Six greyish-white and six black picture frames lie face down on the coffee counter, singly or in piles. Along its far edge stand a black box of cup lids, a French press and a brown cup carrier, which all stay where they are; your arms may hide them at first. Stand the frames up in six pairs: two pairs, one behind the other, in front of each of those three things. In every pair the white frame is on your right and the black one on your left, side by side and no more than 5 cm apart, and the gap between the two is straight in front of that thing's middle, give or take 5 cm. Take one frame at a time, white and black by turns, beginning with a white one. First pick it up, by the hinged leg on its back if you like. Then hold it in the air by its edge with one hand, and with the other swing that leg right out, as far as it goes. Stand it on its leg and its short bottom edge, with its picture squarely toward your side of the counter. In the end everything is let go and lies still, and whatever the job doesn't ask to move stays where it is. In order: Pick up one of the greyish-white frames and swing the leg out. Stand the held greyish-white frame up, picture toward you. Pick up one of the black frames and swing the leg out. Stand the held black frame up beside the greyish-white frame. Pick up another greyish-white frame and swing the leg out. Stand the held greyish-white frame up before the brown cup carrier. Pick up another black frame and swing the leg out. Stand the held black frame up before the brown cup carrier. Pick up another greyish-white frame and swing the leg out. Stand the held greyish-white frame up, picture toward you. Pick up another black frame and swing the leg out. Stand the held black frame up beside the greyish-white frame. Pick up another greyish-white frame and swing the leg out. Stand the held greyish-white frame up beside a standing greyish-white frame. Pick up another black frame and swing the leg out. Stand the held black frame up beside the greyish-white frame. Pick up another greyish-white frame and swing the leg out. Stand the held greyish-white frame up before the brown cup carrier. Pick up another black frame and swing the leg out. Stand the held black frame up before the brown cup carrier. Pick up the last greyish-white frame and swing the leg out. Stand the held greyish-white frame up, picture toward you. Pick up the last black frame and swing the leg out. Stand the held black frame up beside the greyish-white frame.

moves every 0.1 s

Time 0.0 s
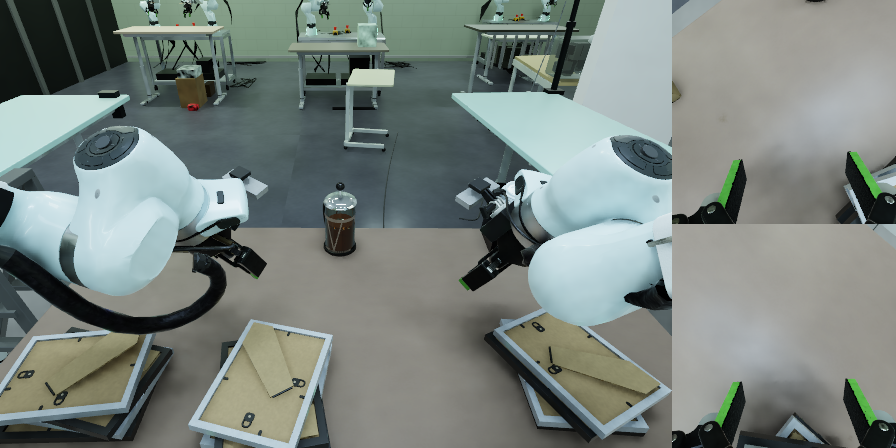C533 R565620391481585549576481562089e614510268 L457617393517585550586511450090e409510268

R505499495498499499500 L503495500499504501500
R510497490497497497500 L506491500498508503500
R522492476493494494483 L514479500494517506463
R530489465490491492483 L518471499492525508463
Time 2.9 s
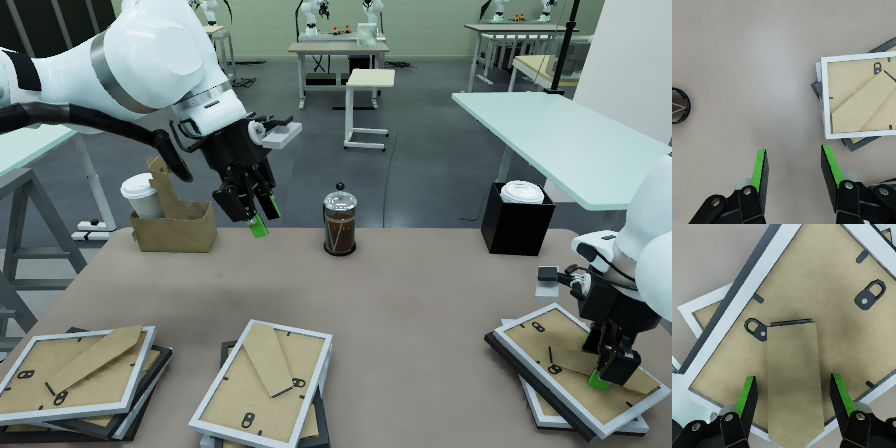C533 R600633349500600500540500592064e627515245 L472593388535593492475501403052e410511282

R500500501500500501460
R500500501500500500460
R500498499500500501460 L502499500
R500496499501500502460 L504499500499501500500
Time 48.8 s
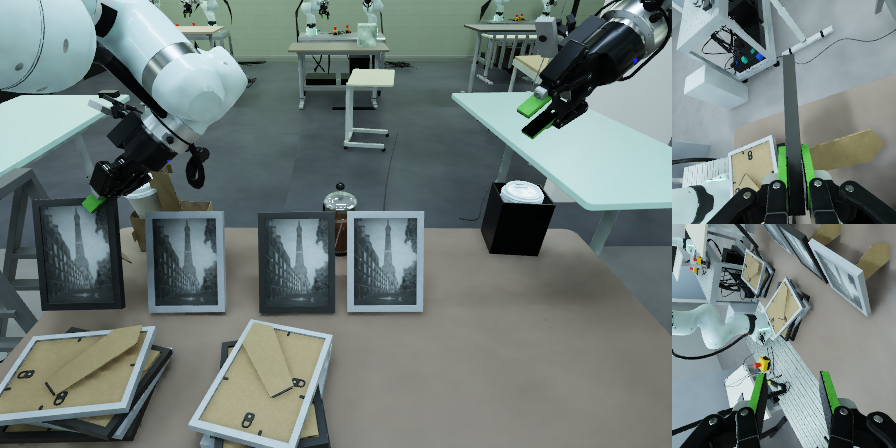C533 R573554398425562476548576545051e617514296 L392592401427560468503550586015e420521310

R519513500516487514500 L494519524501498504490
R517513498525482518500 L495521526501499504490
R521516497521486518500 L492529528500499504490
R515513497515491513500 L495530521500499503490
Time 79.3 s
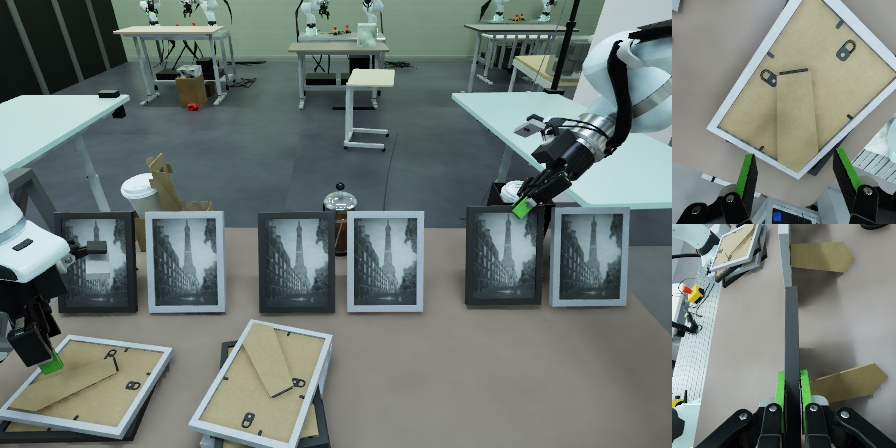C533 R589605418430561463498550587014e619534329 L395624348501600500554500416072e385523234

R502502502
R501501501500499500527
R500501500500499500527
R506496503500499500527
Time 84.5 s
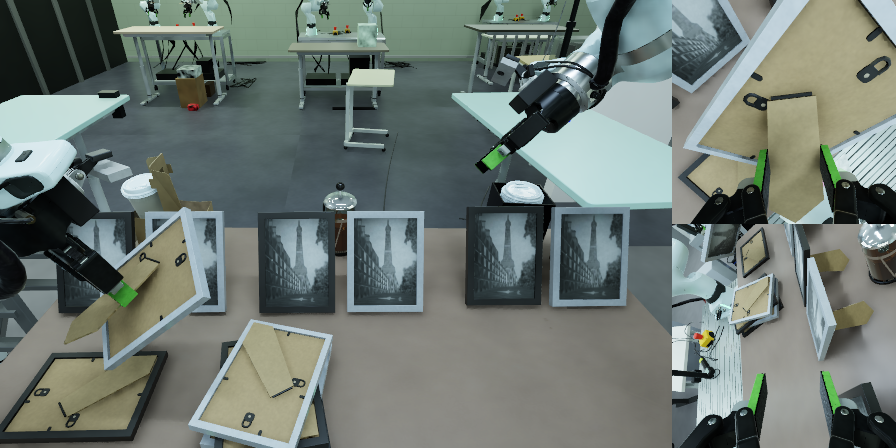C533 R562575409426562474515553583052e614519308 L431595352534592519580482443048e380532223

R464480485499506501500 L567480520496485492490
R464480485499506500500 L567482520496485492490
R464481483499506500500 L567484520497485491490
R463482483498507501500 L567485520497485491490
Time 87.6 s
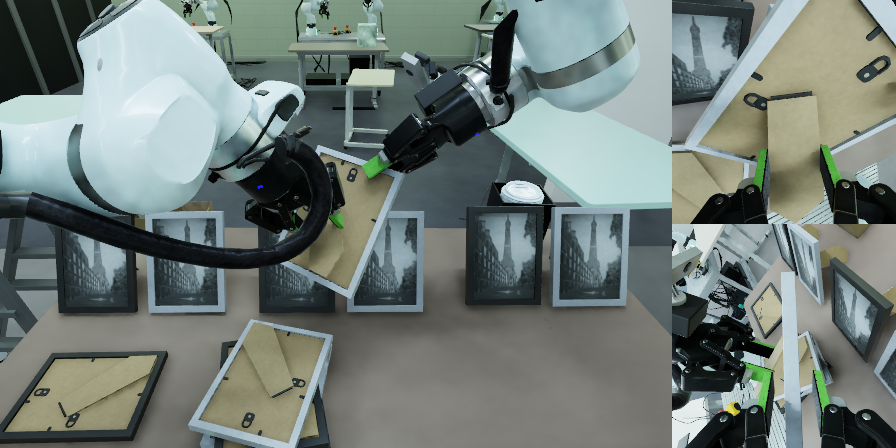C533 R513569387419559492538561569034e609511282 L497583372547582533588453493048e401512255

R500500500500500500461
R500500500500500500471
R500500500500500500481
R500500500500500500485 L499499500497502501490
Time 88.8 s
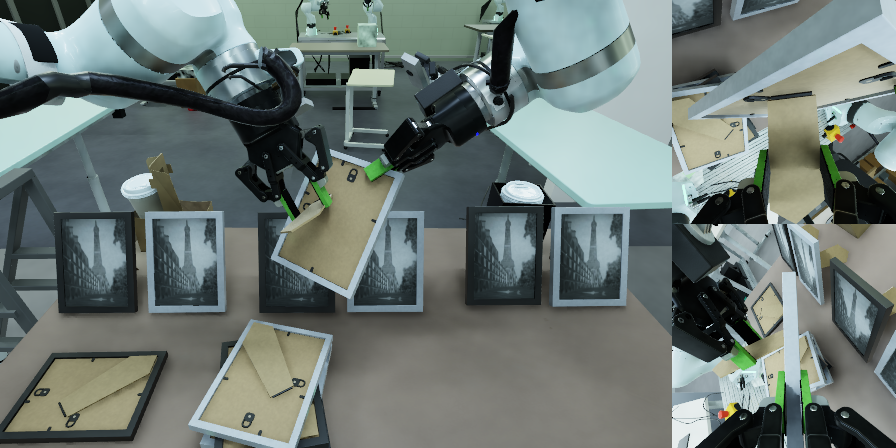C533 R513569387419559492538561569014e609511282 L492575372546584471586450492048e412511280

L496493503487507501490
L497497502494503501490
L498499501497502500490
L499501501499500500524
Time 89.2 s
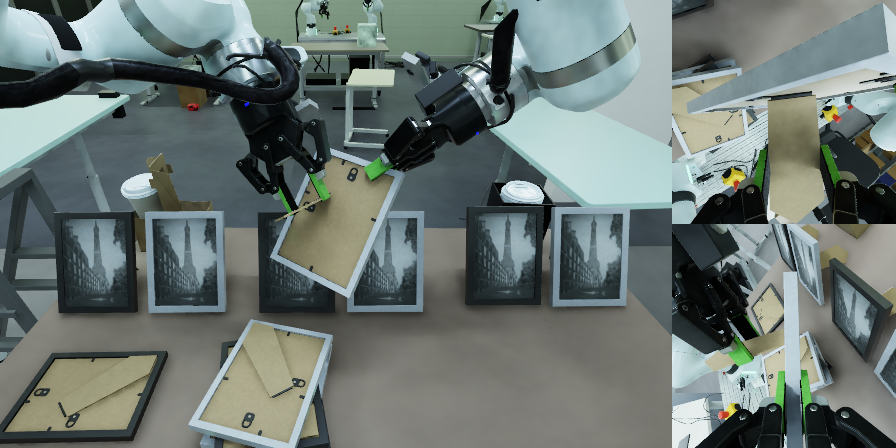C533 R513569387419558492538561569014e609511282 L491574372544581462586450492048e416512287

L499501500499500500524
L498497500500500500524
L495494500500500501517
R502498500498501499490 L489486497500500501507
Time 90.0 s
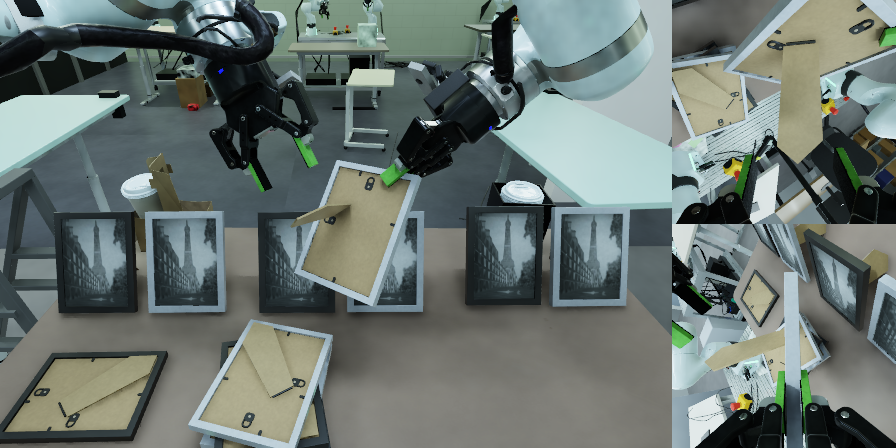C533 R522572386428569489554565553014e609510281 L485563370545581462586449492072e413511285

R550508491476518475490 L497499500
R554511490477521472490 L497504500
R553511491478522472490 L497504500
R554514492481523472490 L487511497503502502500
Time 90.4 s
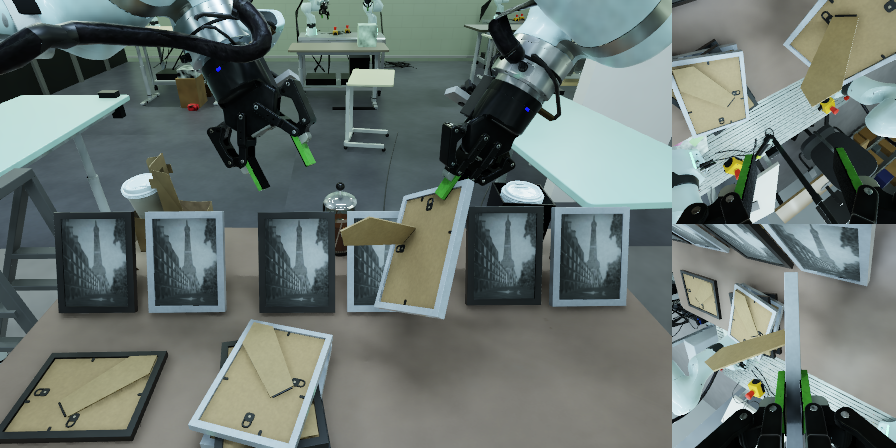C533 R544577382455587481587547510014e610510281 L484563370544581462586450491072e412511284

R555515492483523471490 L477518494506504503500
R555515494486525471490 L461530490510507504500
R554515492488525470490 L453538489512510505500
R554516493491526470490 L446545489513511506500
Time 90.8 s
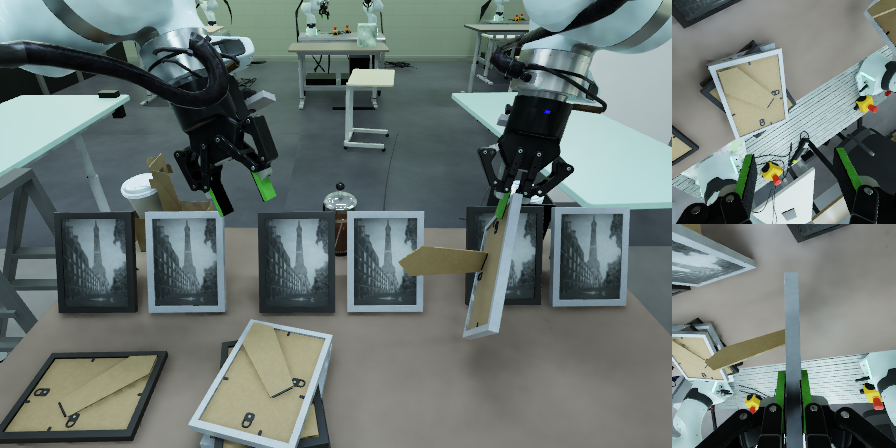C533 R568583379486596474595505469014e610511283 L468575367535589469586457474072e405510274

R554516494493526469490 L446546490513511506500
R554517494495525469490 L445547490513512507500
R554517493497525468490 L445547490512512507500
R554517494500525467490 L447547490511511507500
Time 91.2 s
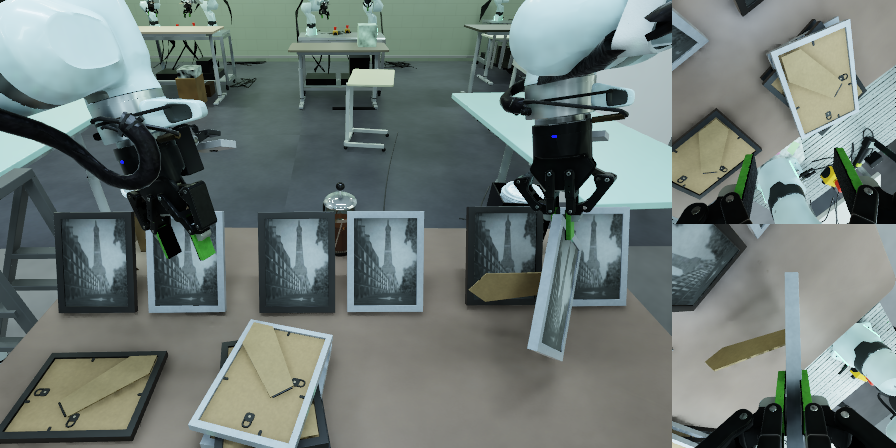C533 R591591376519592467568463437014e610511286 L446593363522596481583471452072e397512262

R554516494502524467490 L446547489511511507500
R553514493505523467490 L447548487510512508500
R553513493507522466490 L448547484509511508500e491509469
R545513494507518470490 L450547483508510507500
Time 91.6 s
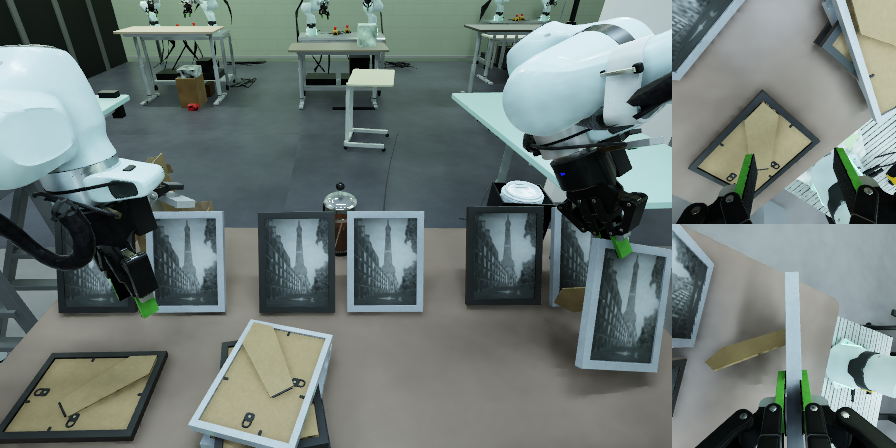C533 R613597373549579462521448417014e609512289 L424611357509599491576487436072e392515250

R537515497507514476490 L450546481508510507500
R523515502505508485490 L459539482507509506500
R513514503503503492490 L467532485506507505500
R503509503501501497490 L481518492503504503500
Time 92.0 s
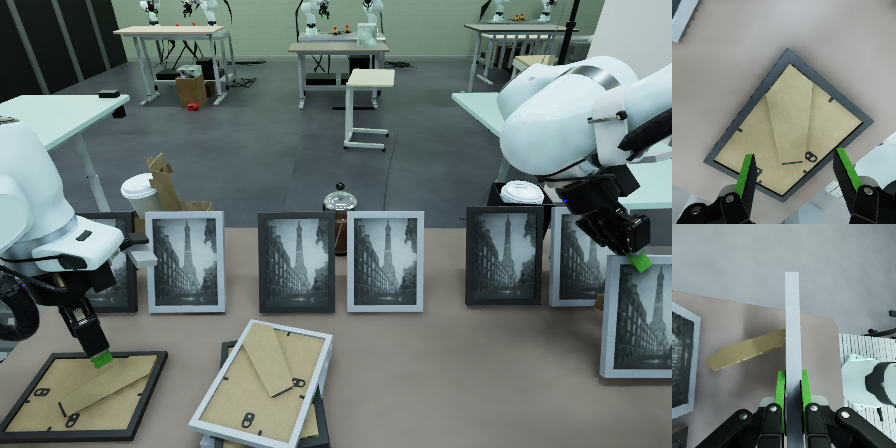C533 R621603374559571461501450413014e609513293 L409626350501600499569499428072e391518240

R502505502 L490511495501502502500
L497503499
L499502500
L499502500
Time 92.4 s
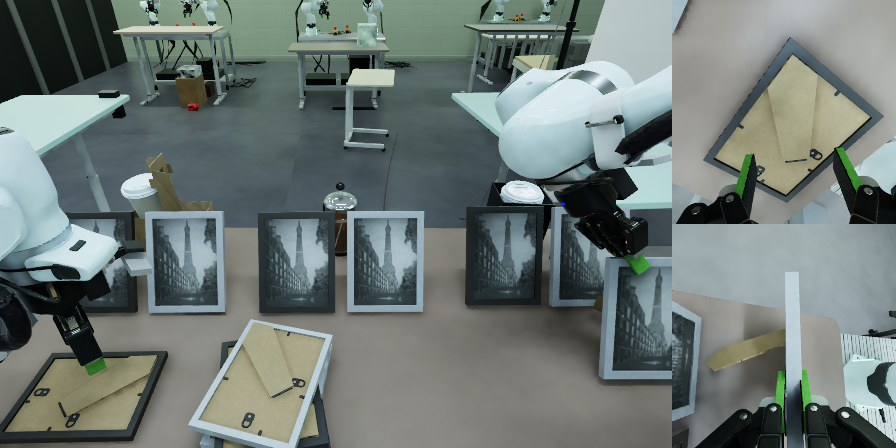C533 R621604374559570461501450413014e609513294 L407627349500600500568500427072e391519239

L499502500
L499502500
L500502500
hold
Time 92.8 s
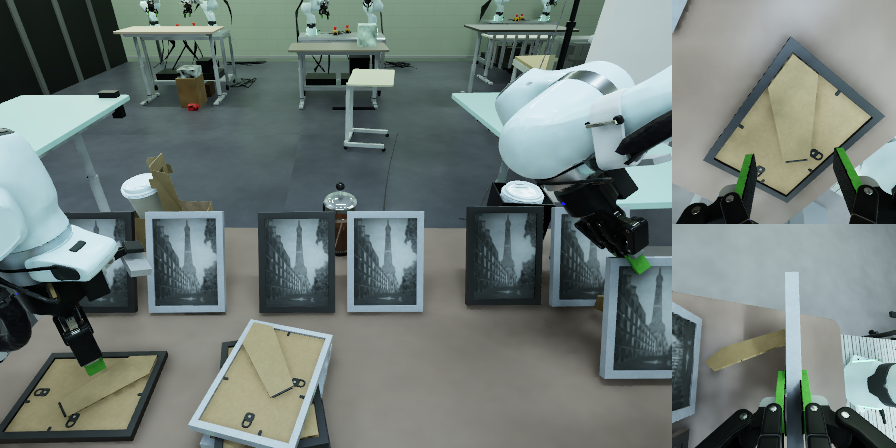C533 R621604374559570461501451413014e609513294 L407627349500600500568500427072e391519239

hold
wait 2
R500501500
R500503500
R500506500499499500490
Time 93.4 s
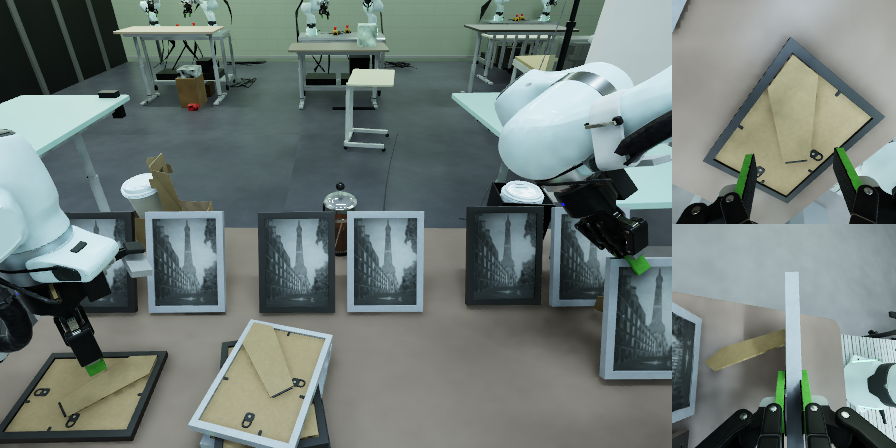C533 R621604374560570461501450413014e609513294 L407627349500600500568500427072e391519239

R500508500
R500506500
R500503500499499501490
R500502499500499501527
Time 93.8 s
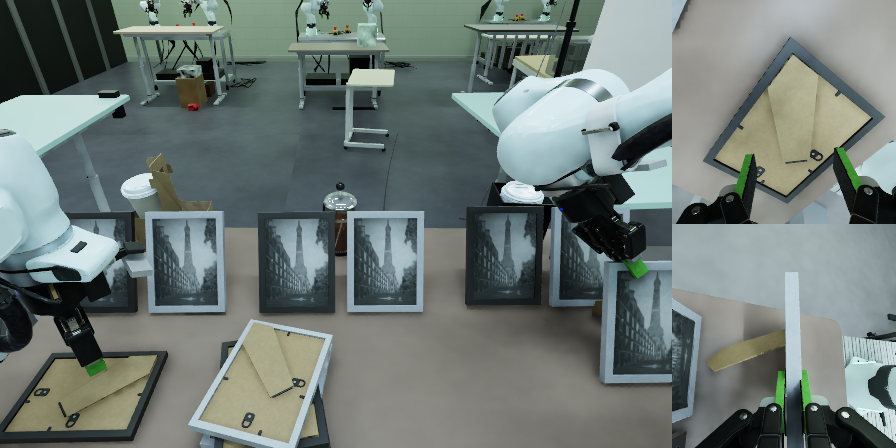C533 R621606374560570460502449414014e609513295 L407627349500600500568500427072e391519239

R500502499500500500527
R497498501500500500527
R494495503500500500518
R486485508499499502509
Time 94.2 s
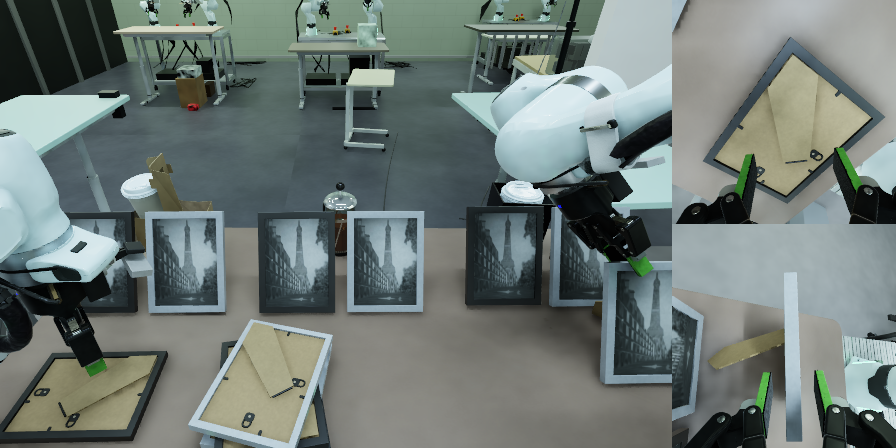C533 R620604375560570461503449414042e609514296 L407627349500600500568500427072e391519239

R480478511498498503500
R476475509495494507500
R476478506493490510500
R484487501493490510510
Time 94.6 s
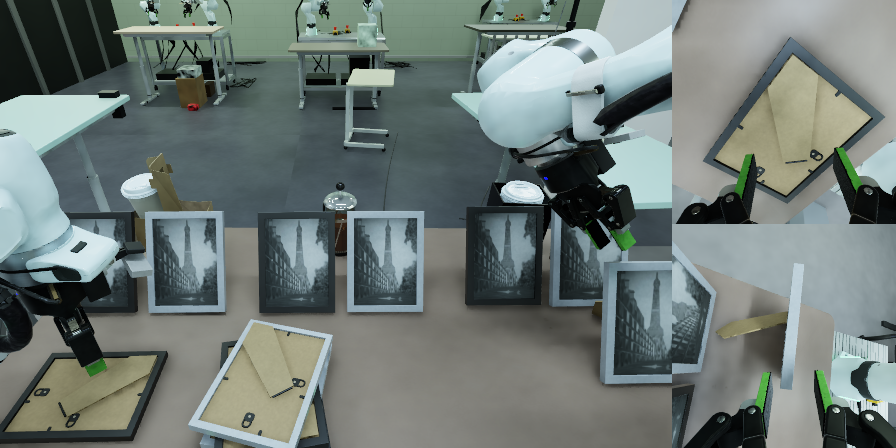C533 R611595379557573462517444419043e607514297 L407627349500600500568500427072e391519239

R490493498494491509510
R496500497497495505508
R498501499
R500502499
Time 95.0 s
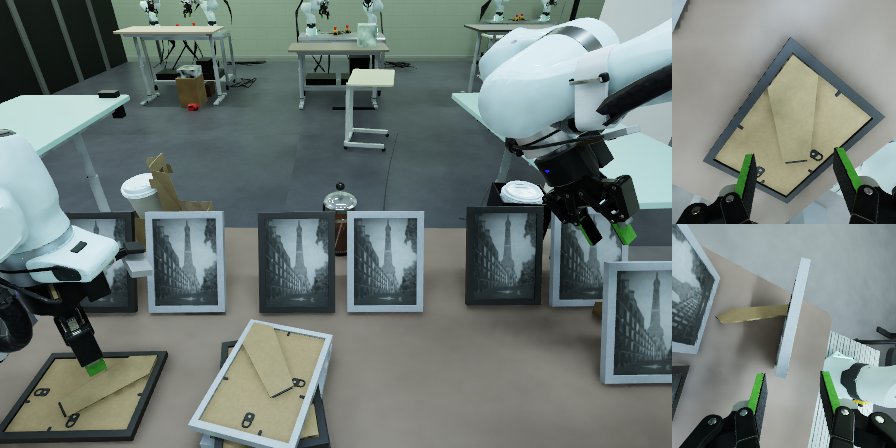C533 R610594378555575462525442422052e607514296 L407627349500600500568500427072e391519239

R500502500
R500502500
hold
hold
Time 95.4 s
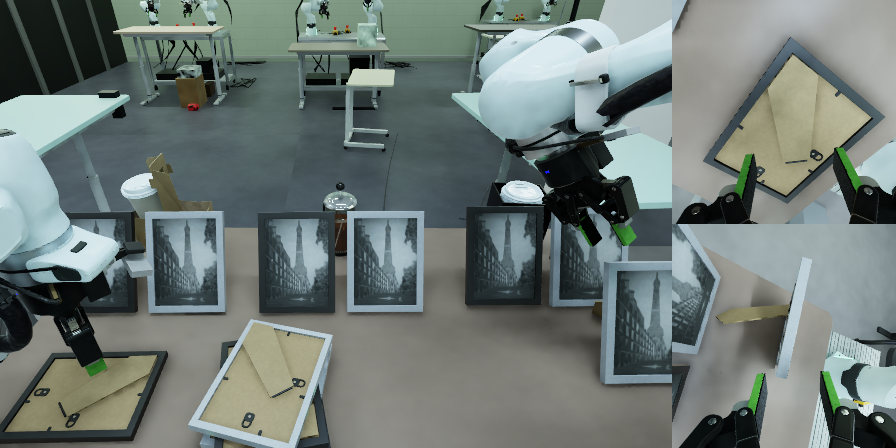C533 R610594378555575463525442422052e607514296 L407627349500600500568500427072e391518239

hold
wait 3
R497500499499498502500 L500506499
R495500498497496504500 L501511499
R490498496494490509500 L502525499
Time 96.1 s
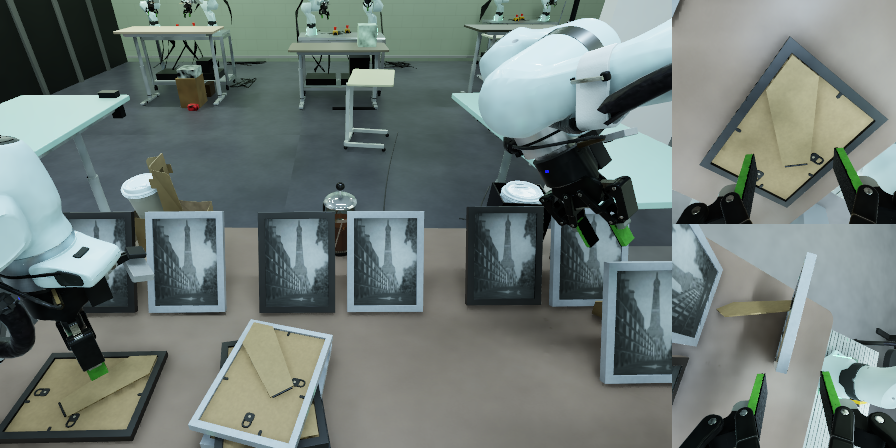C533 R608594377553576463532441426052e608513294 L408630349500600499568500427072e391518241

R487498495492486513500 L502533499501500499500
R483497494492482516500 L502534499
R482497493491479518500 L502529500
R480497493491478518500 L501517501
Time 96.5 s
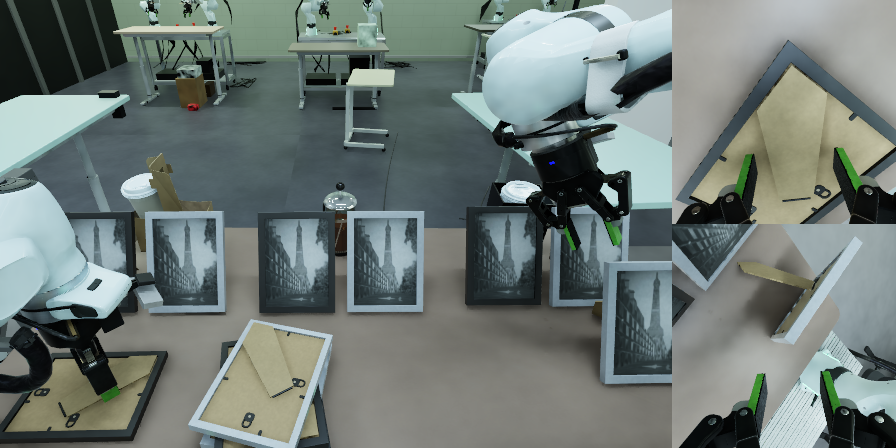C533 R601593375544583466564444447052e608512289 L408643349500600500568500427072e393515249

R480495492492478518500 L501510501
R480495493493477518500 L500502500
R481494492493476517500
R481494492494476516500 L500500499500500500460
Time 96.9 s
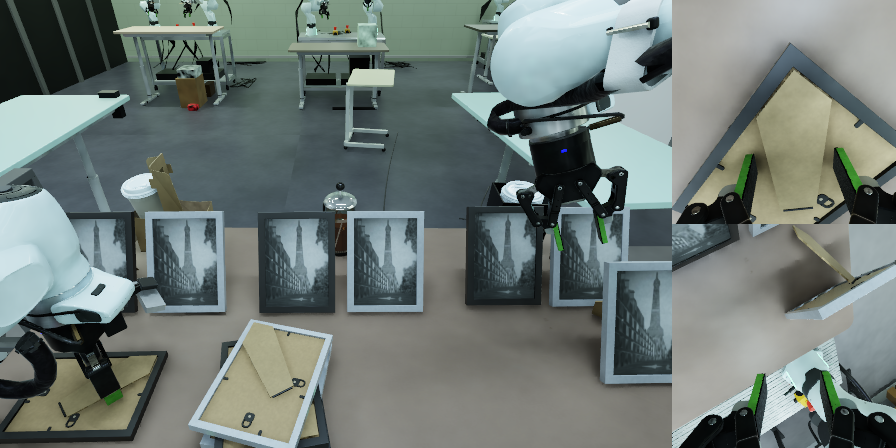C533 R592590372533589470589460480052e609511283 L408644349500600500568500427071e394514251

R480493493495476517500 L500500499501500500460
R480492493496475517500 L500500499501500500460
R481491493496475516500 L500501498500500500460
R480492493497475515500 L500499495498500501460
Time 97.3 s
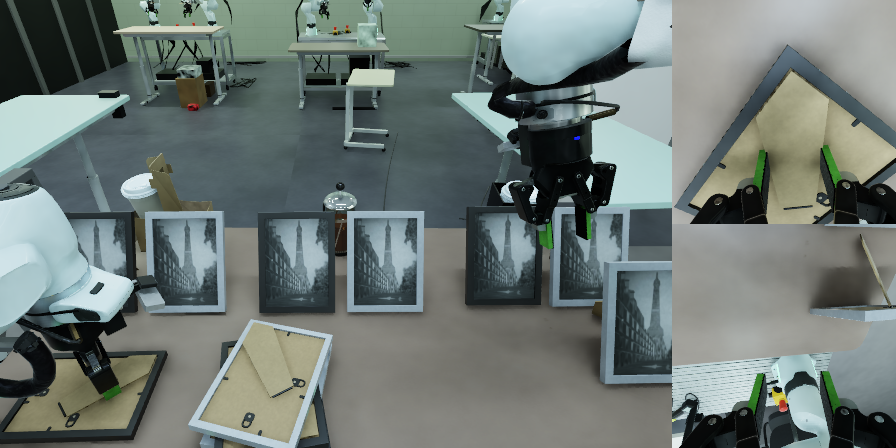C533 R583587369521594474597483517052e610510276 L409643349501600501568500427049e393514250

R480491493498475516500 L500496498498500501460
R480490493499474516500 L503485501495500504460
R480489492500474515500 L506475506493500506490
R479490493501474514500 L512461513490500510490
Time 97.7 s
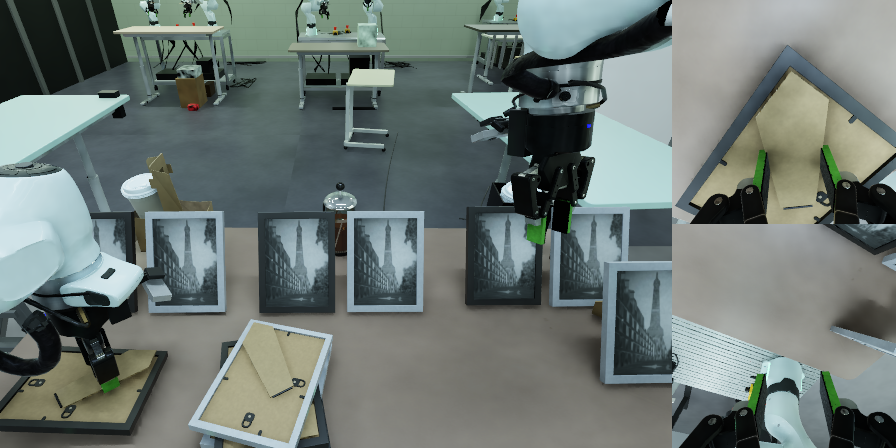C533 R575583366509597479585504553052e611510270 L410637350494600493568499426049e395514252

R479490493501474514500 L514455516488500511490
R479489493502474514500 L522451519488497512490
R479489493503474513500 L527451519489494511490
R479488493504474513500 L537456515491486509490
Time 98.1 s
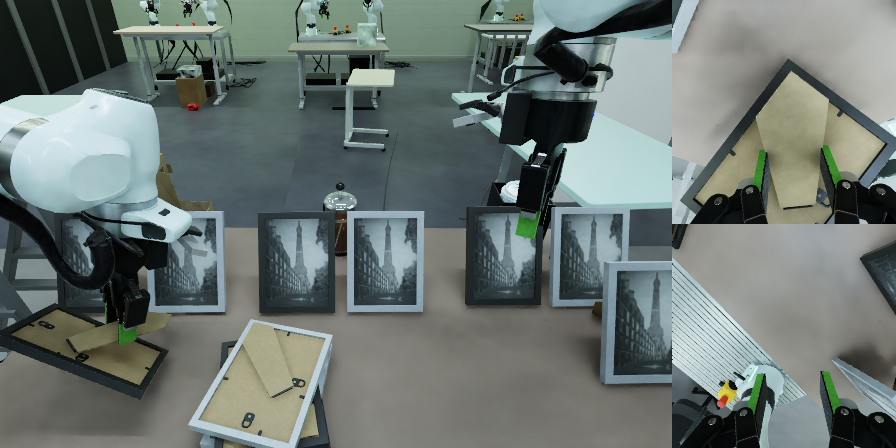C533 R565578363497599483556516581052e614510265 L419618357479595477573500432049e402511264

R478488492504474513500 L545460511493478508490
R478488493505474513500 L553467507495472507490
R478488493506474512500 L558471505496469507490
R477488493508474512500 L561476505496467506490
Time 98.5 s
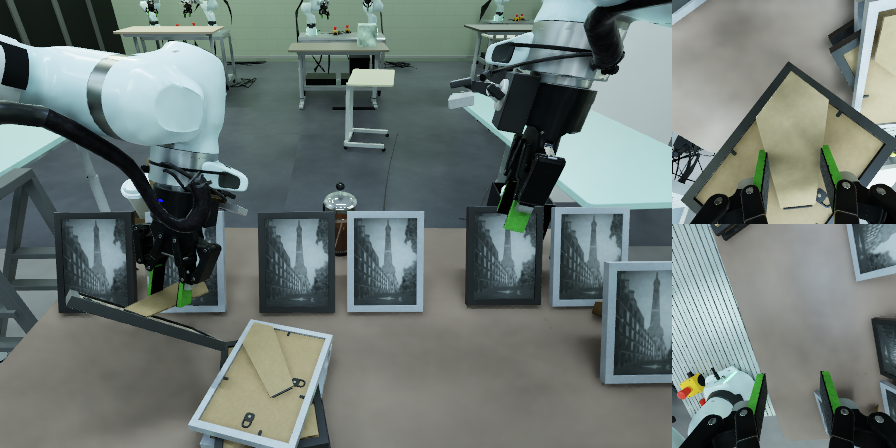C533 R556572360485598488518515597052e617511260 L441606360482591463595506468049e411511278

R477488493508474512500 L560477505495466506490
R477489493509474511500 L561479505494466506490
R477489493509475510500 L562480505493466505490
R476488493510475510500 L563482505492466503490
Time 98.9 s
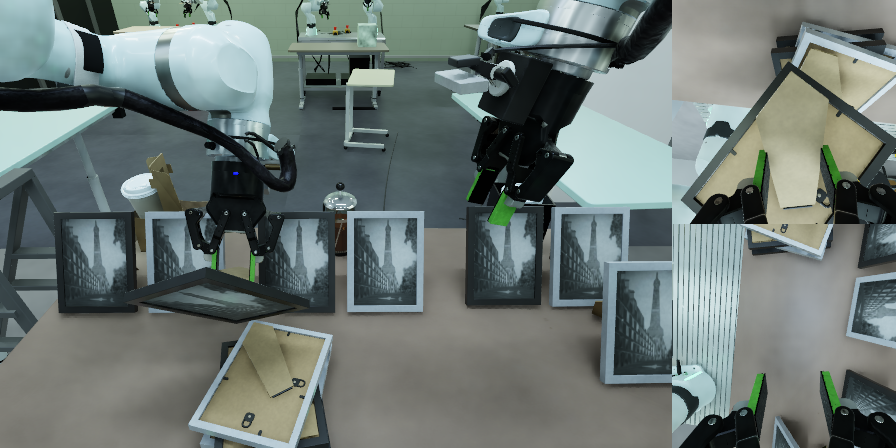C533 R546567357473596493479501598052e621511256 L466599362497587450597514518049e419513290

R476488493511475510500 L563483505492466502490
R475488494512475510500 L562484505492466501490
R474488493512476510500 L564484504491466501490
R474489493513476509500 L561485504492467499490
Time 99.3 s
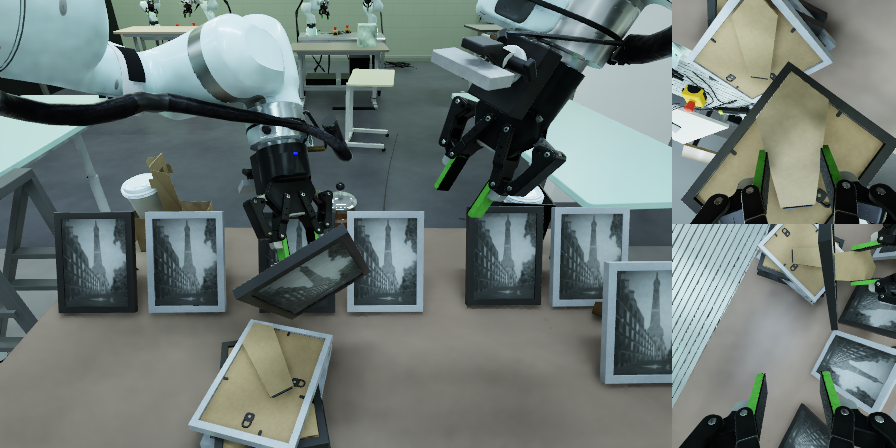C533 R535562354461592498446480582052e625512254 L491593365521581445576521561049e424516297

R474489494514476509500 L558487505492469498490
R477491494512480507500 L545489503494476498490
R481492495510483506500 L534491501496483498490
R488495497507489504500 L517494501498491499490
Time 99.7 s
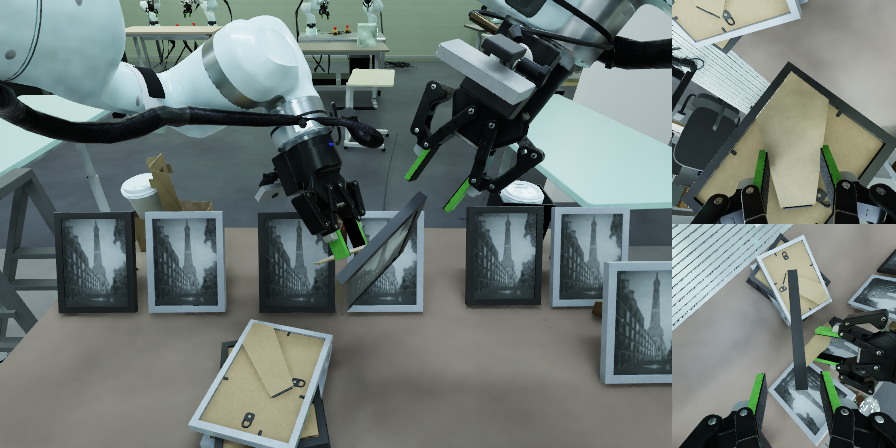C533 R526558352453588501430462560052e628513254 L508590367539576449554526580049e425516297

R492497498504494503500 L507495499499496498490
R498500499502497501500 L501497499
L501497499
L502497499
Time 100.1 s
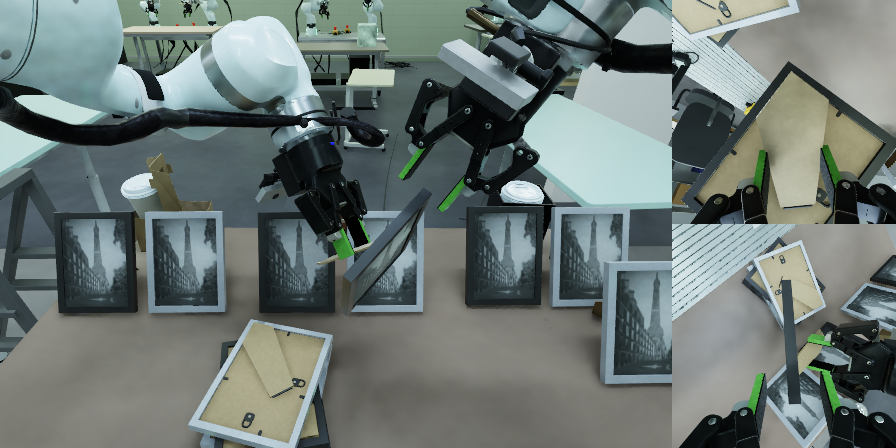C533 R525558352451587502428459556052e629513253 L508590367541576449552526581049e425516297

L502497499
L501498499
hold
hold
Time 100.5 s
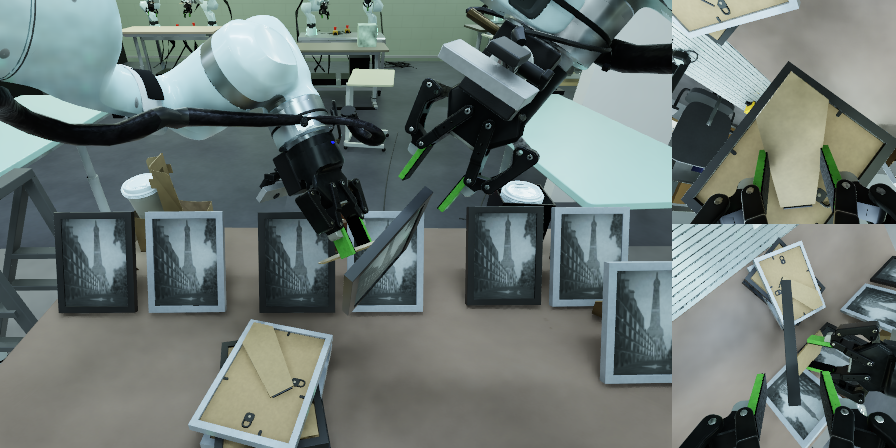C533 R525557352451587501428459556052e629513254 L509589366542576449552526581049e425516297

hold
R498505501499500499500
R495509501
R490518501498499498500
R487523501497499497500
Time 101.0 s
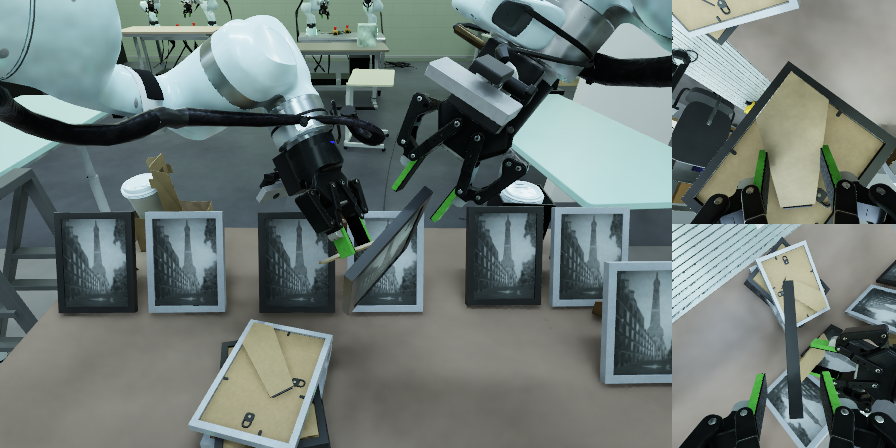C533 R523563352453588499427462556052e627512256 L508589366542576449552526581049e425516297

R488522501498499498500
R490517502499500499500
R495507499500500500460
R497503499499500500460
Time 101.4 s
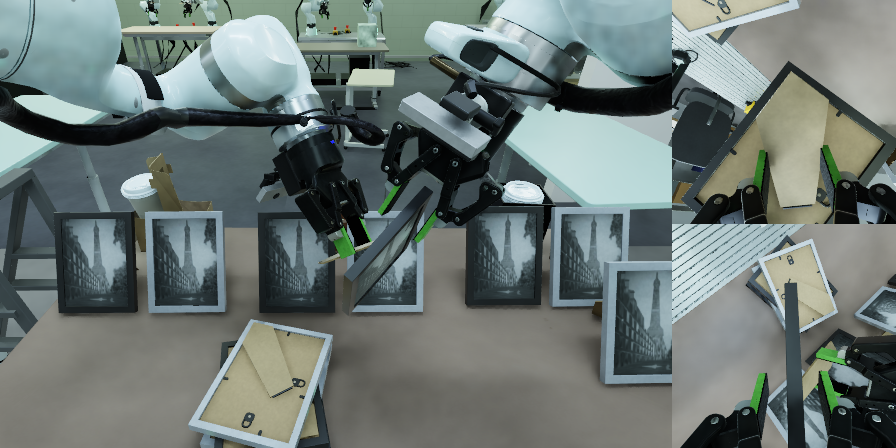C533 R520569352455589497426464556044e625511258 L508589366542576449553526581049e425516297

R498499500500500500460
R499500500500500500461
R500500500500500500471
R500500500500500500481
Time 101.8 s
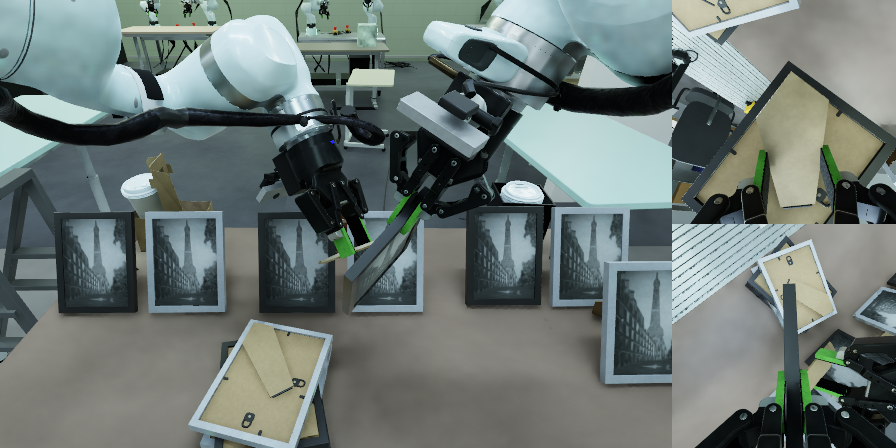C533 R520568352454589497426464556014e625511259 L508589366542575449553526581049e425516297

R500500500500500500485 L499498501503502504490
R500500500500500500485 L499496502505503508490
R500500500500500500485 L497491505509505516490
L497489506511506520490
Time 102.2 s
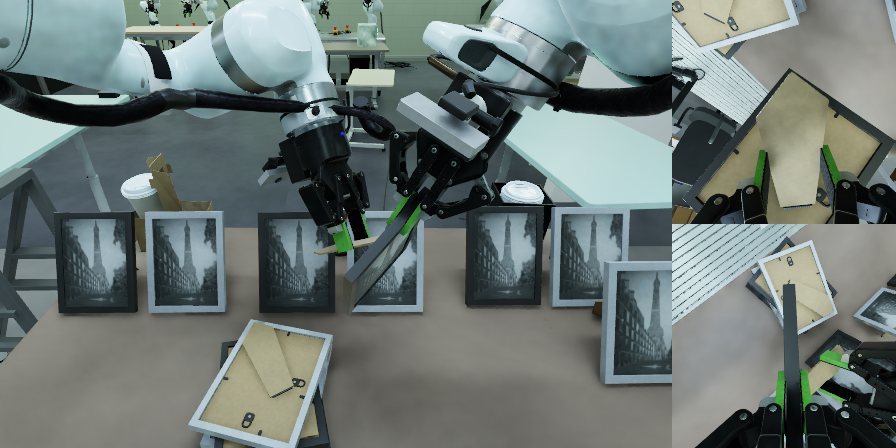C533 R519568352454589497425464556014e625511258 L507587368528585455553526581049e427516297

L498486507513508524490
L500486506513508524490
L501487505512508522490
L501488504510507519490
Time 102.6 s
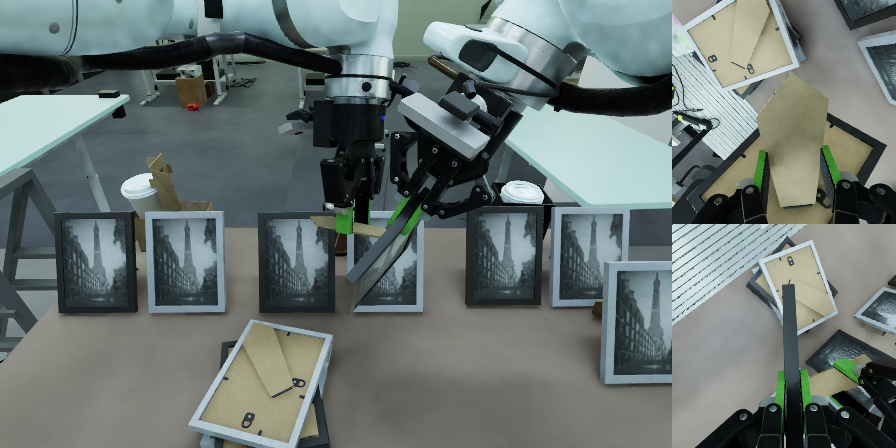C533 R520569352455589497426464556014e625511258 L507581370494595470553528580049e434519299

L501492502506504513490
L501495501504502508490
L502498500501500503490
L502499499
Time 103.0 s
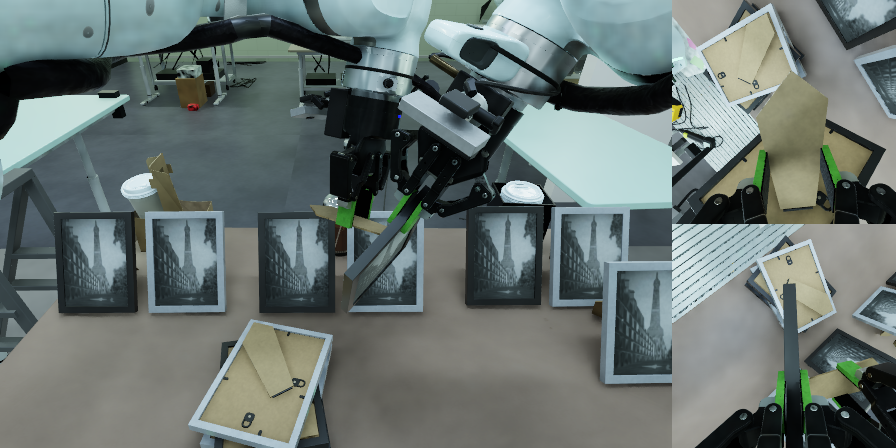C533 R520568352454589498426463556014e625511258 L506580371484596475552530580049e438521300

L502499499500500500524
L502497500500500500524
L500490504500500500524
L495485509501500501516
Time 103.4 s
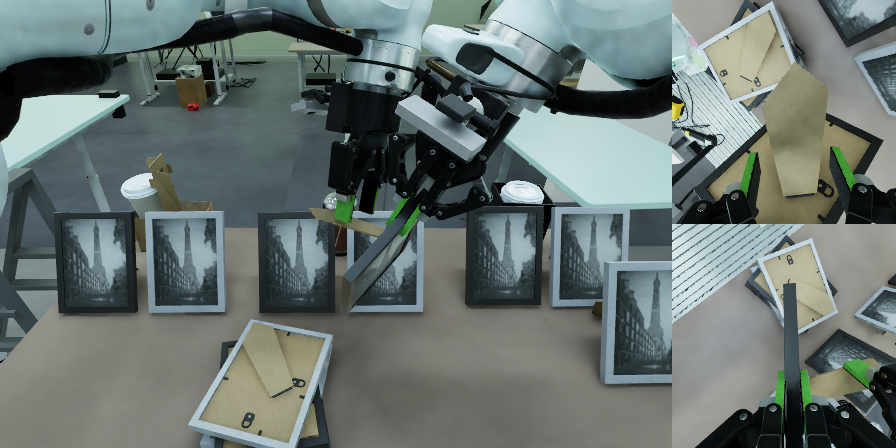C533 R519569352455589497426464556014e625511259 L507577371484596475553529580070e438521301

R508501502496504501490 L487485517499505497506
R516506505493507502490 L481486520498510494500
R531517511487512504490 L469493519496518487480
R540523514482517505490 L461500514496526481480
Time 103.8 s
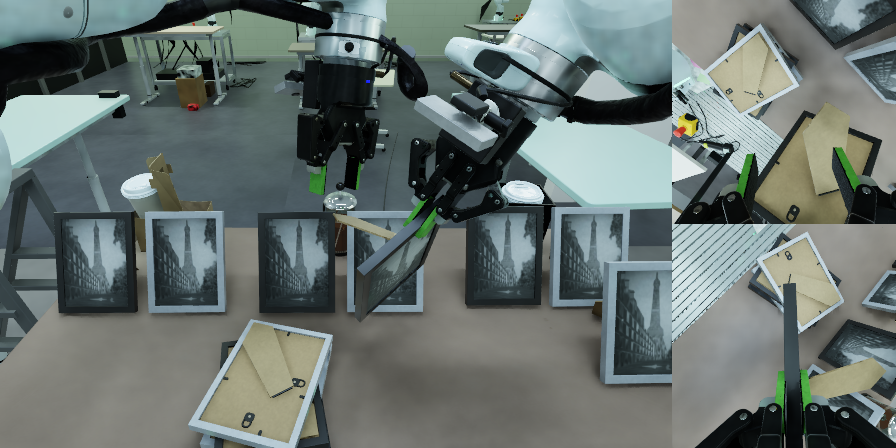C533 R528574356451587492436470571014e626511259 L498571378492596474572524565065e433520301

R551526515477520505490 L449505506497530477482
R555525515476521505490 L443506501499531476494
R556524514475521504490 L440501495501531476500
R557524513475520503490 L440498492502530477500
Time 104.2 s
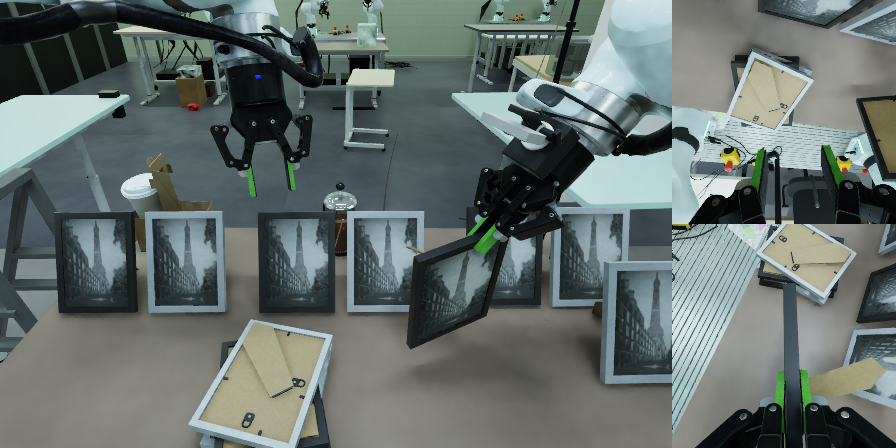C533 R551585362442579480464497593014e626511263 L474571377513595471597494525052e418513288

R557522511474518502490 L441494490504529477500
R559520512474518502490 L443493490505529476500
R559517513475516501490 L449494489507531474500
R558516514476515500490 L453495489509533473500
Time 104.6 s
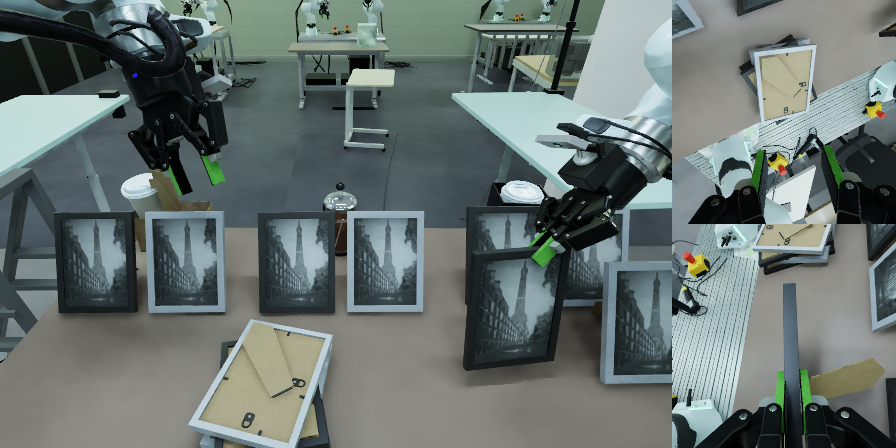C533 R576594368434569469490532594014e623510274 L452567373534589469589459479053e408510277

R546517514481510500490 L471499492512532472500
R536518515486507500490 L484503494514531471500
R518516511492504500490 L499508498513524476500
R509512507496502501490 L505510500510518482500
